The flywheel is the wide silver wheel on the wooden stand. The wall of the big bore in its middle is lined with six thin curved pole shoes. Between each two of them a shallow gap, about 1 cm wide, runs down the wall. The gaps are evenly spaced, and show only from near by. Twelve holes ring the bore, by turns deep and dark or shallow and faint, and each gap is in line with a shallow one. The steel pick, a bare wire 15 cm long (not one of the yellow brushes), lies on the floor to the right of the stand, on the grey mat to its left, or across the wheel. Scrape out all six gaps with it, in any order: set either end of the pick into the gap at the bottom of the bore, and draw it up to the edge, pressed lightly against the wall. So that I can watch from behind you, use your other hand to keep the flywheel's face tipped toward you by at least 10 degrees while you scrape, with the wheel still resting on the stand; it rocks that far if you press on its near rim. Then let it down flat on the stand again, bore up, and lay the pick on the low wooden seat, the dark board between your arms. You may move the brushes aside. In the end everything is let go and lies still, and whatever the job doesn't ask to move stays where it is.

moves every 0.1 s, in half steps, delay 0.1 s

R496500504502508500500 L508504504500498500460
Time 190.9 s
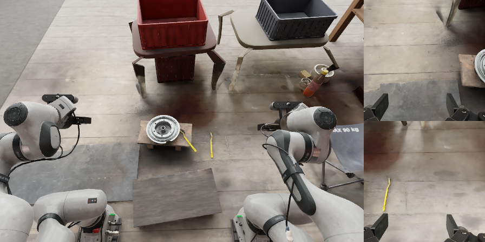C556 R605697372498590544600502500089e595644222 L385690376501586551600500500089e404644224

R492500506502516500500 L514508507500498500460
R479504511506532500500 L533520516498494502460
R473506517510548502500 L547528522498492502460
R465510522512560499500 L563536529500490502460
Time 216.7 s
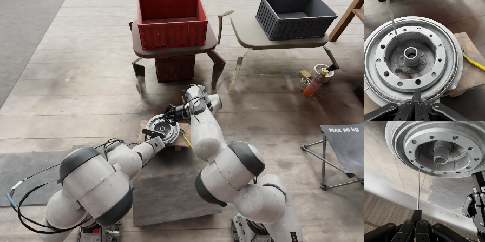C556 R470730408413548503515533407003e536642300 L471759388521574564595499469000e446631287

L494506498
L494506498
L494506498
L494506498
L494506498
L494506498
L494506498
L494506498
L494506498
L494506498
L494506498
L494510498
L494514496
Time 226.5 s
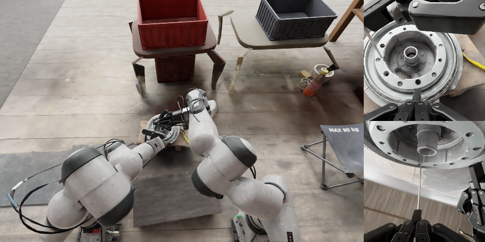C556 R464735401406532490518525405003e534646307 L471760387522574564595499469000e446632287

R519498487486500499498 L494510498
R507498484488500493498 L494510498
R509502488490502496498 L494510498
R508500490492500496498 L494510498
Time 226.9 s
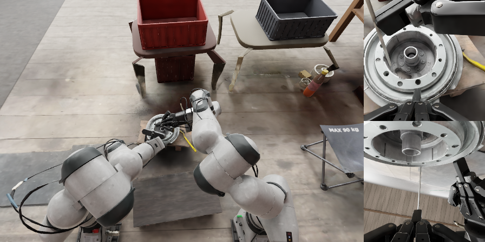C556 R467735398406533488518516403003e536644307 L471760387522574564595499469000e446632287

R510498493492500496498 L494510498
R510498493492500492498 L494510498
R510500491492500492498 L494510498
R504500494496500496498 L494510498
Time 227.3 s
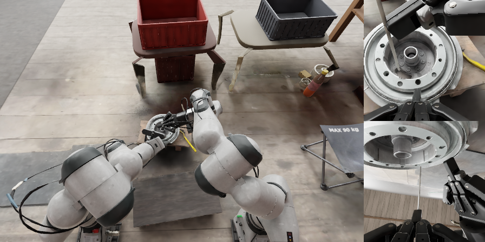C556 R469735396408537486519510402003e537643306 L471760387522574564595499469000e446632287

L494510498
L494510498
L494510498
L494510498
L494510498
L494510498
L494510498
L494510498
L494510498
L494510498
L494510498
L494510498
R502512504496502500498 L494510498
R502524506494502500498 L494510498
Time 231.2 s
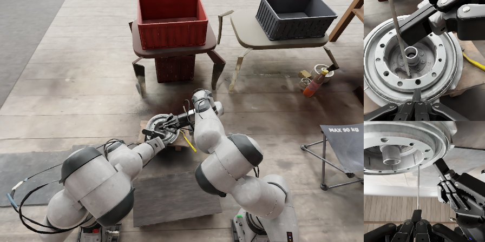C556 R472735395409538485516500401003e537643306 L471760387522574564595499469000e446632287

R512498499499500488498 L494510498
R514500501498500490498 L494510498
R514496503500500490498 L494510498
R512496501503500488498 L494510498
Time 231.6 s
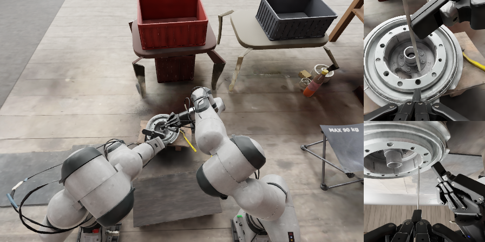C556 R475735396412546485516499401003e538641304 L471760387522574564595499469000e446632287

R512498499503500488498 L494510498
R508498498 L494510498
R504500498 L494510498
L494510498
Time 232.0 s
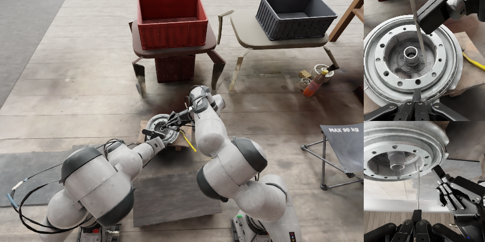C556 R476735396414549486516499401003e538641302 L471760387522574564595499469000e446632287

L494510498
L494510498
L494510498
L494510498
L494510498
L494510498
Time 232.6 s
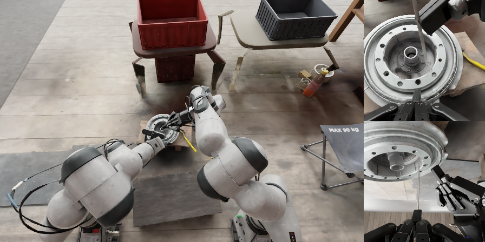C556 R476735396414549486516499401003e538640303 L471760387522574564595499469000e446632287

L494510498
L494510498
L494510498
L494510498
R500512502 L494510498
R500522504502500498498 L494510498
R502536508 L494510498
R500542510 L494510498
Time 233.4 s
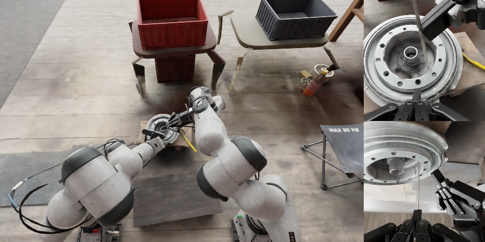C556 R476738396415550486516500401003e537642304 L471760387522574564595499469000e446632287

R500538506 L494510498
R502528504 L494510498
R502512498 L494510498
R504506494 L494510498
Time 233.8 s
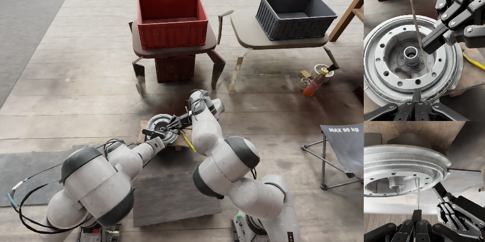C556 R477745397415550486516500401003e535645305 L471760387522574564595499469000e446632287

R504502494 L494510498
R502502494 L494510498
R502498494 L494510498
R502492494 L494510498
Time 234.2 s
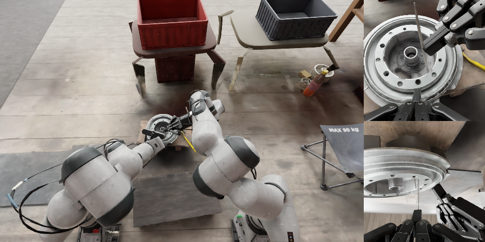C556 R477745396414550486516500401003e535644305 L471760387522574564595499469000e446632287

R502488492 L494510498
R502484492 L494510498
R500486492 L494510498
R500486492 L494510498
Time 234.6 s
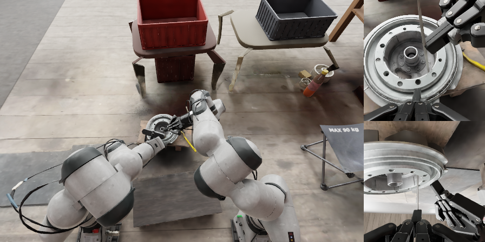C556 R477742395414550486516500401003e536643304 L471760387522574564595499469000e446632287

R500486492 L494510498
R502484494 L494510498
R502484494 L494510498
R500486494 L494510498
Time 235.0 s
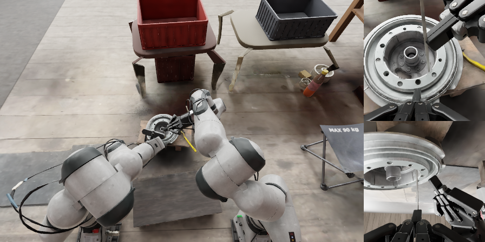C556 R478739394414550486516500401003e538641302 L471760387522574564595499469000e446632287

R500486494 L494510498
R500486494 L494510498
R502484502496502494498 L494510498
R503482512495506488498 L494510498
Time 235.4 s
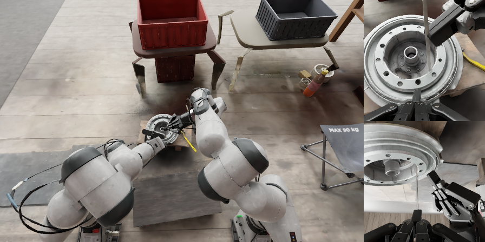C556 R478736394416552486515498401003e539639300 L471760387522574564595499469000e446632287

R503484520505504486498 L494510498
R503490518511500489498 L494510498
R505498514510500491498 L494510498
R505498516508500492498 L494510498
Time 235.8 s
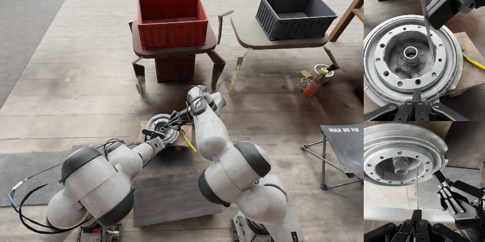C556 R479734398420559491514503401003e539639298 L471760387522574564595499469000e446632287

R503496512506502494498 L494510498
R503496512508502496498 L494510498
R503496512510500497498 L494510498
R501498512510500498498 L494510498
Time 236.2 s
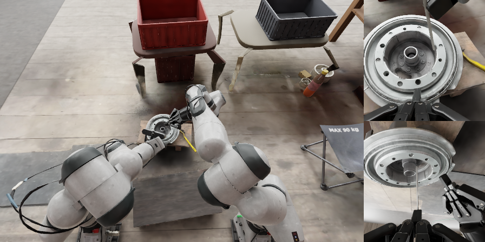C556 R480733401421561495514509401003e538639297 L471760387522574564595499469000e446632287

R500500508506500498498 L494510498
L494510498
L494510498
L494510498
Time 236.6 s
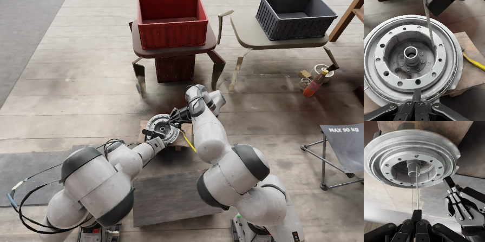C556 R480734401422562496514511402003e538639296 L471760387522574564595499469000e446632287

L494510498
L494510498
L494510498
L494510498
L494510498
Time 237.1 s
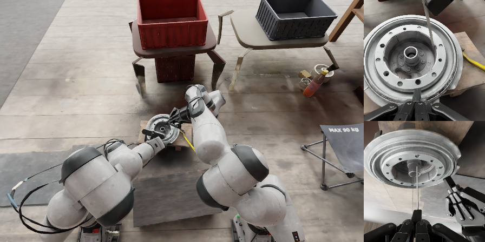C556 R480734401422562496514511402003e537640296 L471760387522574564595499469000e446632287

L494510498
L494510498
L494510498
L494510498
R502510502 L494510498
R502520504 L494510498
R504534508 L494510498
R503542510 L494510498
R505536510 L494510498
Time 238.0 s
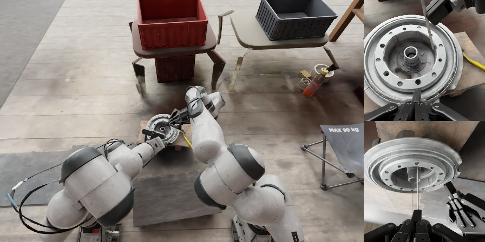C556 R481741403422562496514511402003e535643298 L471760387522574564595499469000e446632287

R506528506 L494510498
R508512504 L494510498
R508506502 L494510498
R508502500 L494510498
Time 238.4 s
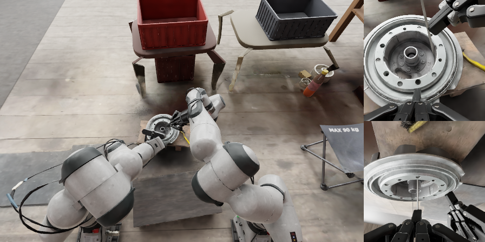C556 R482743403422562496514511402003e534644300 L471760387522574564595499469000e446632287

R506502498 L494510498
R506498498 L494510498
R506494496 L494510498
R506488496 L494510498
R504484494 L494510498
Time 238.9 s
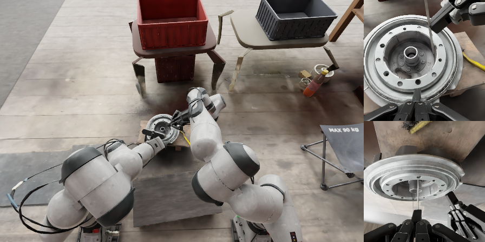C556 R482742404422562496514511402003e534644300 L471760387522574564595499469000e446632287

R504484494 L494510498
R502486492 L494510498
R502486492 L494510498
R504486494 L494510498
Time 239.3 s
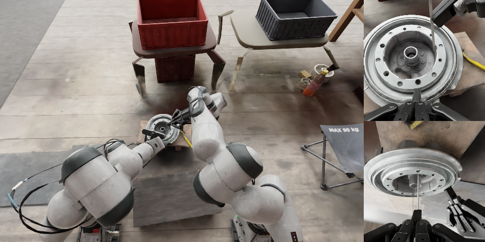C556 R482738403422562496514511402003e535642299 L471760387522574564595499469000e446632287

R504486496 L494510498
R504486496 L494510498
R502486494 L494510498
R502486494 L494510498
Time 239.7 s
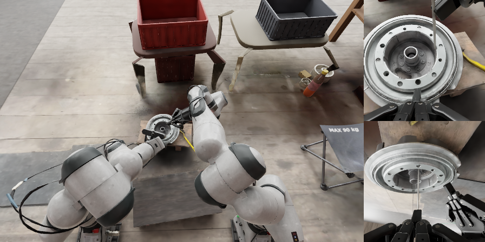C556 R483735402422562496514511402003e536641296 L471760387522574564595499469000e446632287

R496486500506502492498 L494510498
R490486505511502487498 L494510498
R480488509514500493498 L494510498
R485496513514500503498 L494510498
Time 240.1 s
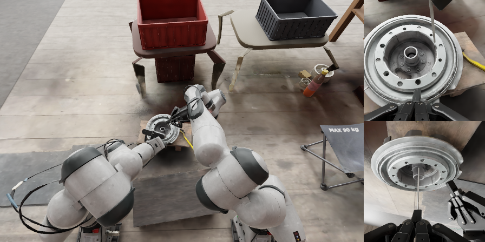C556 R480732403425566501514517403003e536640294 L471760387522574564595499469000e446632287

R497502518512500507498 L494510498
R495502512510500504498 L494510498
R488500509508500502498 L494510498
R488502509508498504498 L494510498
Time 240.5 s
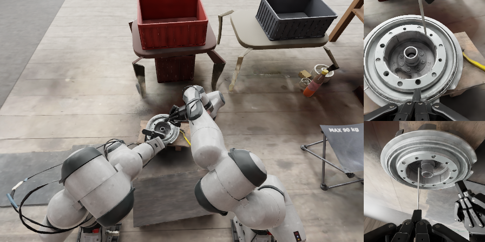C556 R478732406422563506514525404003e535641293 L471760387522574564595499469000e446632287

R489502511508498508498 L494510498
R493500512508498508498 L494510498
R498502506504498504498 L494510498
L494510498
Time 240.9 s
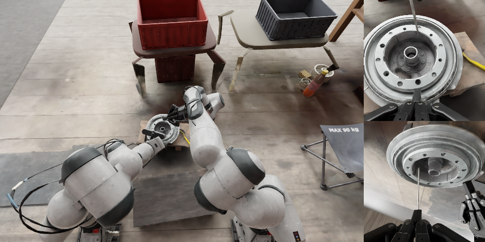C556 R477732407420559507514530405003e535641294 L471760387522574564595499469000e446632287

L494510498
L494510498
L494510498
L494510498
L494510498
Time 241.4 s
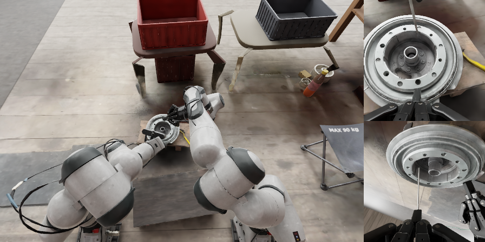C556 R477732407420559507514529405003e535642294 L471760387522574564595499469000e446632287

L494510498
L494510498
L494510498
L494510498
L494510498
L494510498
R500508502504498500498 L494510498
R502518504506496500498 L494510498
R502532508 L494510498
R503540512 L494510498
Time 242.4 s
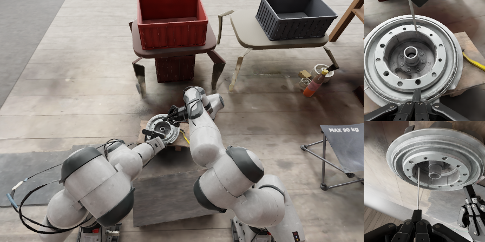C556 R477736408420559507515532406003e534643296 L471760387522574564595499469000e446632287

R501536512 L494510498
R503528512 L494510498
R503512510 L494510498
R505502510 L494510498
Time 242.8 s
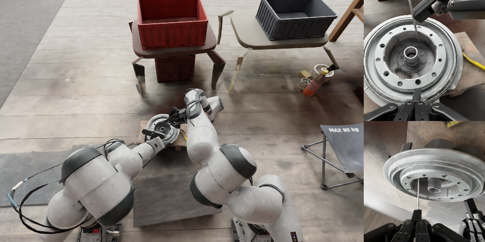C556 R478742411420559507515532406003e532646299 L471760387522574564595499469000e446632287

R502496506 L494510498
R502498504 L494510498
R502496502 L494510498
R502492500 L494510498
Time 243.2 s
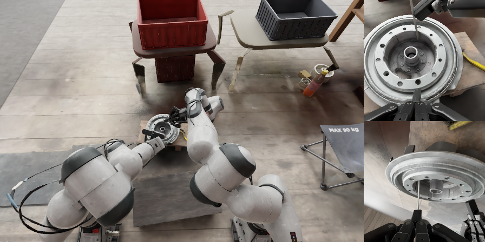C556 R478741411419559507515532407003e532646300 L471760387522574564595499469000e446632287

R502486500 L494510498
R502482498 L494510498
R502480498 L494510498
R502482496 L494510498
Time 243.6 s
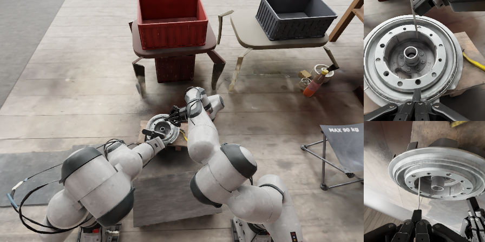C556 R478738411419559507516532407003e533645299 L471760387522574564595499469000e446632287

R502484496 L494510498
R502484496 L494510498
R502484498 L494510498
R502484498 L494510498
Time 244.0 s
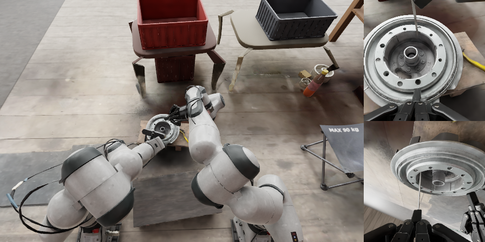C556 R478735411419559507516532407003e534644298 L471760387522574564595499469000e446632287

R502484496 L494510498
R502484496 L494510498
R498482490504500494498 L494510498
R493482486509500488498 L494510498
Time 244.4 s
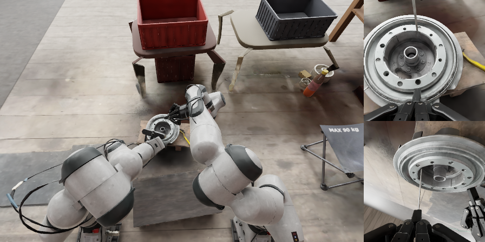C556 R478732410421561508517534407003e534642295 L471760387522574564595499469000e446632287

R489482481504500490498 L494510498
R493486482 L494510498
R504492494 L494510498
R506494498 L494510498
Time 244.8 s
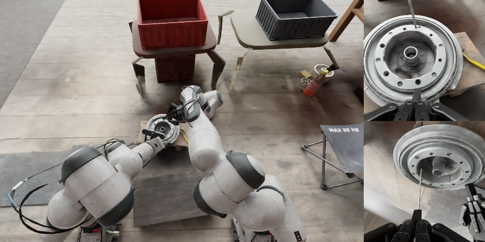C556 R477730408423563509517534408003e535642291 L471760387522574564595499469000e446632287

L494510498
L494510498
L494510498
L494510498
L494510498
L494510498
L494510498
L494510498
L494510498
L494510498
L494510498
R502500500 L496502500
R504498502500502498498 L500494502
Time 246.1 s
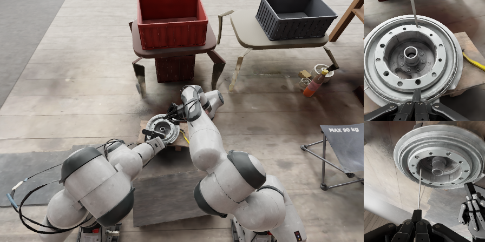C556 R477729408423563509518534408003e535641291 L471759388521574564595499469000e446631287

R512494505500504494498 L502492506
R518490507500504490498 L500494504
R526488503499506486498 L498500502
R534486504497510482498 L496500502
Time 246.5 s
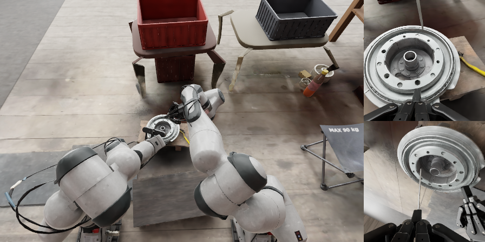C556 R482727409429569511516532407003e535641287 L472757389521574564595499469000e444630287

R538486492497512476498 L496498504
R541488482497512474498 L498498504
R544494464497514470498 L496498504
R548498454496514468498 L498496508
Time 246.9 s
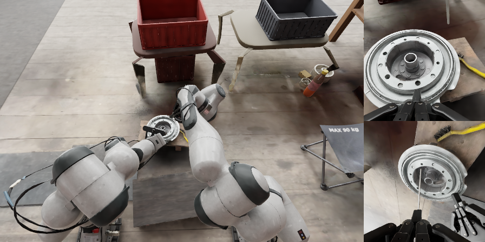C556 R490725406443581515514527405003e534642279 L472756390521574564595500470000e441629286

R543504436496514466498 L492472506502498502500
R542508428496514466498 L482448503502496504500
R540514416496512466498 L447426511501490512500
R537516410494512468498 L417420526503484520500
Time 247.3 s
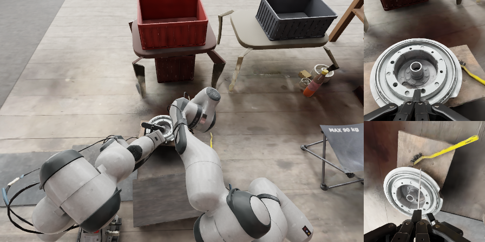C556 R499727388469594516510520403003e534649259 L465745394514574566596505474000e435626278

R535522402494512468498 L396418543501478520500
R533526398494512466498 L394426543497476518500
R530532389494510466498 L392444545489474511500
R526534387494510466498 L391448549488472505500
